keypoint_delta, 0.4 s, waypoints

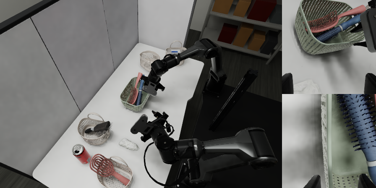R 48 773 631, -25 96 13, -88 -28 39, 30. L 36 646 366, -24 51 83, 65 -55 53, 60. Camera 897, 0 79 61, 100 0 0

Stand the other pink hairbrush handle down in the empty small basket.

R474489537451486543454464523 L480518513534499500482449531
